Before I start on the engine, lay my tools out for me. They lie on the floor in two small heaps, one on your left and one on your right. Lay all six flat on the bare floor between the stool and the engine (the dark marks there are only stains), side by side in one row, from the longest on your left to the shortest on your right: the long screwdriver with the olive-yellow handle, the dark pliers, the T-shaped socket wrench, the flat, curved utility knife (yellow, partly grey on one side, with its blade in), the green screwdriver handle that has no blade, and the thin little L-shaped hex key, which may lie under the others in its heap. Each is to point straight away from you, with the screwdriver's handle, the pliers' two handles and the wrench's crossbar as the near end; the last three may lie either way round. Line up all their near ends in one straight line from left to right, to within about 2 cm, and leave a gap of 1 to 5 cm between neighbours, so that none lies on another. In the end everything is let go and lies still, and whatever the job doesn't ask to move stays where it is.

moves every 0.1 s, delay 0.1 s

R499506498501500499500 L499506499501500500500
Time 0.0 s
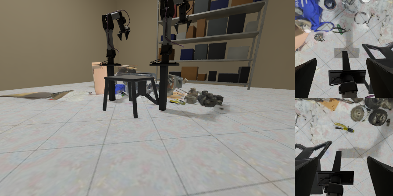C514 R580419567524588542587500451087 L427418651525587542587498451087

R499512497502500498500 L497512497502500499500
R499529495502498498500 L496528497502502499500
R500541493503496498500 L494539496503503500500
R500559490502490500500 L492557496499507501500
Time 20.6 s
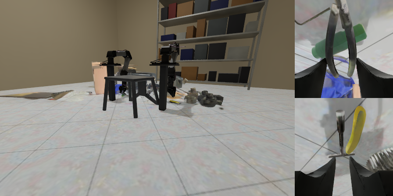C514 R566575562504599515562486577024 L416582645498600503439501421051

L500500499500500500482
L499500499500500500482
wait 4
L504493509502500499490
L509486519504500498490
L509479520505500498490
L509473521505500498490
L512458513503498498490
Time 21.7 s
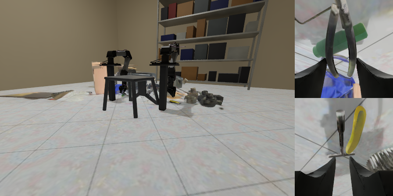C514 R566575561503599515562486577024 L416581646498600504439502421051

L513449503501496498490
L531450485499481497490
L547457472497466495490
L565470470498450491490
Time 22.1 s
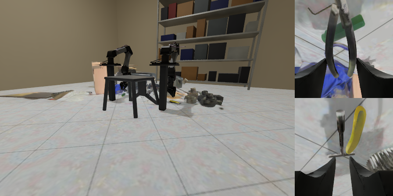C514 R566575561503599515562486577024 L422568643498600503443501418051

L573479473499439487490
L576486472499432484490
L580489473499429482490
L573495465499428485490
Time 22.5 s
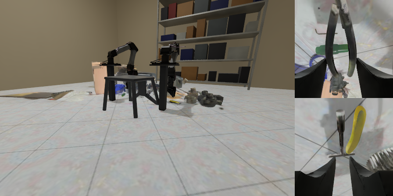C514 R566575561504599515562486577024 L443564630505600503495503400051

L567501460498428488490
L565505459499428490490
L562509461501428492490
L556522468503439494490
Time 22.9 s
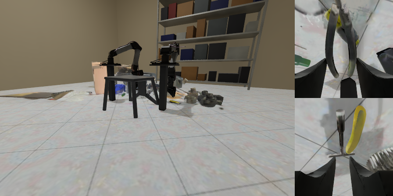C514 R566575561504599515562486577024 L462566617512599508548501412051

L550533475503450496490
L534540490503465497490
L520541500503477496490
L509531506503486498490
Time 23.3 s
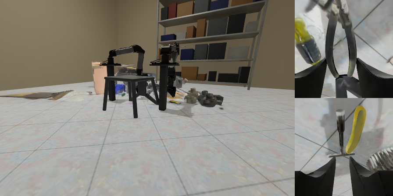C514 R566575561504599515562486577024 L476578608511598514579500439051

L506522507503492499490
L509505508503495498490
L511494508503496498490
L511492508503497498490
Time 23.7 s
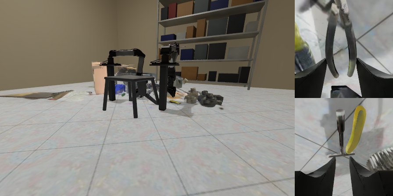C514 R566575561504599515562486577024 L475586607509598515583501444051

L511492507502497498490
L511492507502497498490
L511492507502497498490
L511492507502497498490
L511492507502497498490
L511492507502498498490
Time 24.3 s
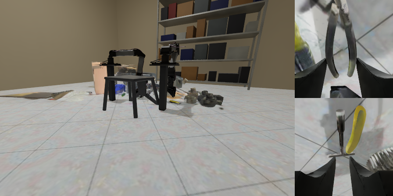C514 R566575561504599515562486577024 L475586607509598516584501445051

L510492507502498498490
L510492506
L510493505
L507495504
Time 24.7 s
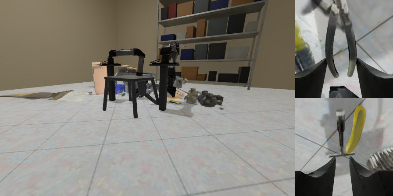C514 R566575561504599515562486577024 L477585608510598517584501446051

L502498502
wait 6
R493502502500500501500 L500505501
R486503504501500502500 L500510503
R482517510504500506512 L500513503
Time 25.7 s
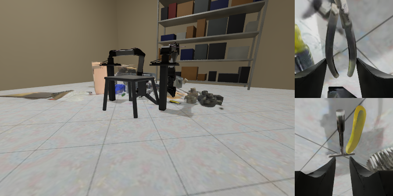C514 R566575561504599515563486577024 L479584610511598518585500447051

R479531514507499510512 L495516500
R482542509506499511507 L487518496500500503490
R485546501503499510500 L481519493499501504490
R488537498501499507500 L480518493499501505490
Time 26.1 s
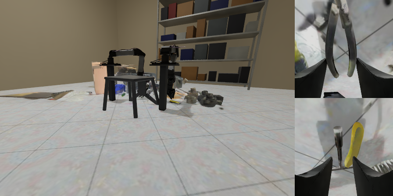C514 R563582566498598521563485576035 L483584612514597519585498448051

R492529498501499505500 L482516493499501504490
R494517499501499503500 L484515494499501504490
R495511499 L483515494499501504490
R494509496 L483515494499501504490
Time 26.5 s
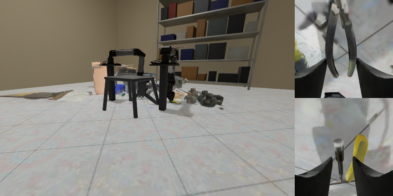C514 R562588567496597522563485576035 L482585612514597519585498448051

R493509496 L484512494499501504490
R493509496 L491507496
R493509496 L498502498
R493509496
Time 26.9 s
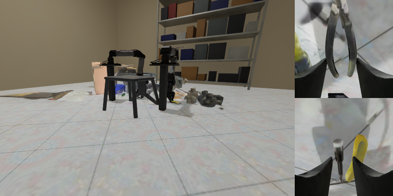C514 R563588568496597522563485576035 L478589610510598518585501448051

R493509496
R494508496
R495504495
R497502497
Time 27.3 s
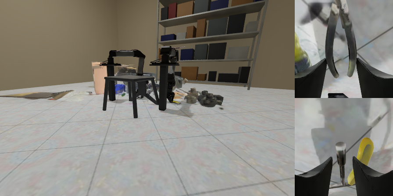C514 R562590567494597522563486576035 L478589610510598518585501448051

R498501499
hold
hold
hold
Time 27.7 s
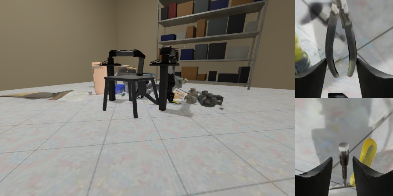C514 R561591566493597522563487576035 L478589610510598518585501448051

hold
R501499500501500500464 L501500501500500500520
R501499500501500500464 L500500500500500500520
R500500500500500500485 L500500500500500500516
R500500500500500500485
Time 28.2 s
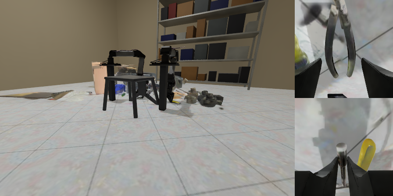C514 R561590567494597523563486576016 L478589611511598519585501448070

R499500499500500500485
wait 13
R505492510502500499490 L509491502501500498500
R510485521505500498490 L519482505501500495500
R510478523505500498490 L520476506501500495500
R511472524505500498490 L522470507502500495500
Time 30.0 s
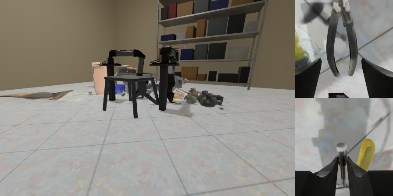C514 R561590567494597523563486576016 L477588610510598518585501448070

R505459518504501498490 L519459507501500495500
R499451510501502499490 L510452506501500497500
R478447515499515501490 L487450516502497496500
R461449528499526502490 L470451528502495494500
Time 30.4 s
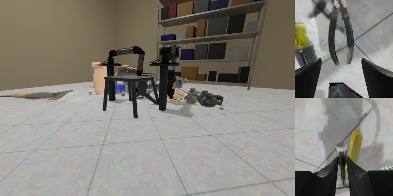C514 R561579569494597524564485575016 L477578611511598519585500447070

R446458549502541502490 L444471537502489495495
R443467561503553502490 L428490538501486497495
R442476561503562502490 L426500536501485497493
R442478566505567501490 L429503535501486496500
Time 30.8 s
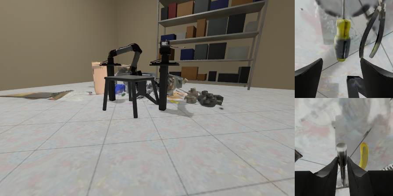C514 R541570579497598519583492554016 L459570623514596526592497461065

R442486558505569500490 L431506534501487495500
R442494550504569498490 L432506532500488495500
R441500552505566498490 L440506533501491495500
R440508550505563498490 L451505537503493494500
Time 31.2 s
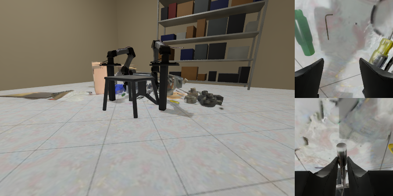C514 R520567595508599514600492498016 L435571638513593533598492483062

R451523542506549498490 L462504530503498494500
R461534538507535498490 L469504522501501495500
R480539524506522498490 L482498525503504496500
R494539512504513497490 L491493530505505496500
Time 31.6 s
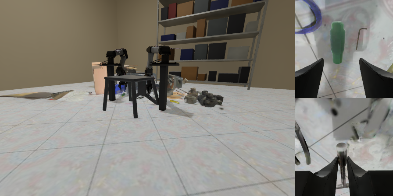C514 R504577608514598511590493456016 L420572647512593536599490493062

R501529505502507496490 L498494516503505496500
R502519505502504496490 L501496507501504497500
R500503509503502497490 L504496505501503497500
R499493511504502497490 L504495506501501497500
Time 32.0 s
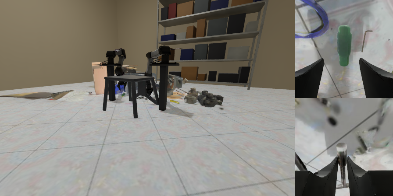C514 R504588607515598509586491449016 L417573648514593535599490489062

R499490512504501497490 L504495507501501497500
R499490512504501497490 L504495508501500497500
R499490512504501497490 L504495508502500497500
R499490512503501498490 L504495509502500497500
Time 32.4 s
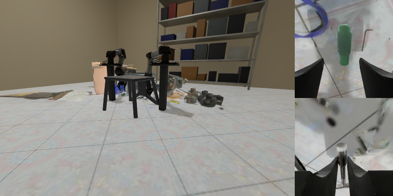C514 R504588607516598509585491449016 L417573648514593535599490489062

R499490512504500498490 L503495509502500497500
R498490512504500498490 L502495509502500498500
R498490511503500498490 L501496507
R498491510 L501497504
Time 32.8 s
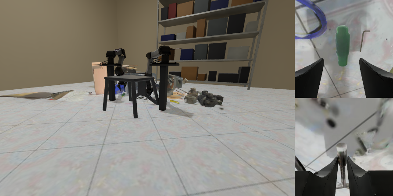C514 R504588607517598510585491449016 L418572649516592536599487489062

R497491510 L500499501
R497491510
R497492510
R497494507
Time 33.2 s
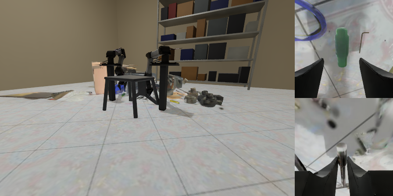C514 R504587608518598511585490448016 L418572650516592536598487488062

R498497503
hold
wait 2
R499505500 L500507498
R498510498 L501514496499500500500
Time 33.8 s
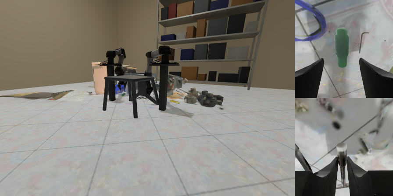C514 R503586610518598512585491448016 L418571650516592536598487488062

R498514496 L503528494
R501519490 L504540490
R505522484496499499490 L504545483496500500500
R508525478495499498490 L504542483496500500500
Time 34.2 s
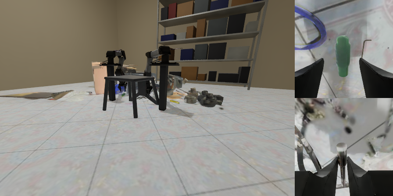C514 R501584615516597517585495448016 L418578652517591538598487488062

R510526474494499498490 L505532487
R510525473493500497490 L505525487
R509524475494499498490 L504517488
R509523476495499498490 L503512490498499500500
